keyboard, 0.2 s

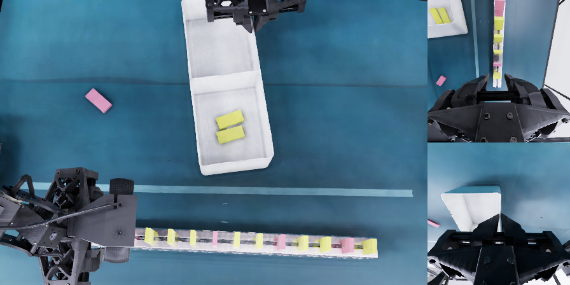R 61 732 412, 1 100 0, 99 -1 11, 2. L -161 695 63, 31 95 -1, 0 -1 -100, 40. Camera 798, -1 96 27, 100 1 0

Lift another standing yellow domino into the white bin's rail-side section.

R> x2 L> f1 x1
